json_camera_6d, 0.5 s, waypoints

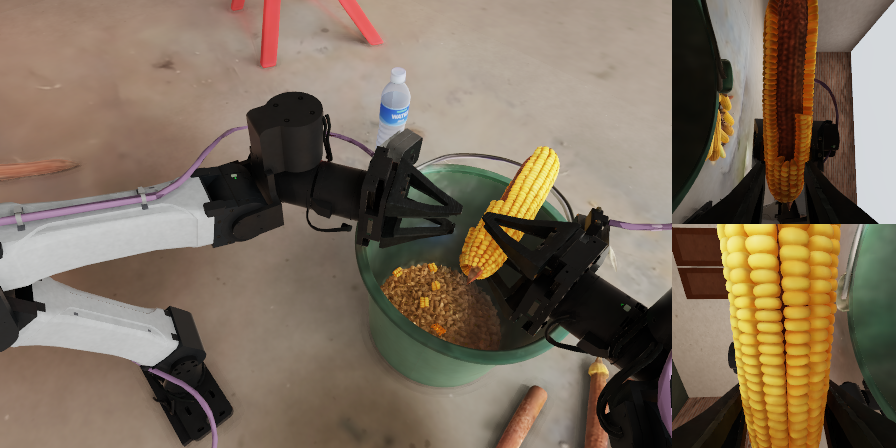R 158 15 444, -66 -56 49, 4 63 78, 46. L 117 -7 463, 95 25 -17, 2 -61 -79, 26. Camera 725, 1 -62 -79
{"right": {"position": [0.158, 0.015, 0.444], "rotation": [0.747, -0.535, 0.396, 0.039, 0.629, 0.776], "gripper": 0.046}, "left": {"position": [0.117, -0.007, 0.463], "rotation": [0.303, -0.748, 0.590, 0.018, -0.615, -0.788], "gripper": 0.026}}

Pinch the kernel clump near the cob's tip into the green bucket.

{"right": {"position": [0.158, 0.016, 0.445], "rotation": [0.750, -0.530, 0.396, 0.038, 0.632, 0.774], "gripper": 0.000}, "left": {"position": [0.129, 0.016, 0.444], "rotation": [0.297, -0.753, 0.587, -0.024, -0.621, -0.784], "gripper": 0.026}}
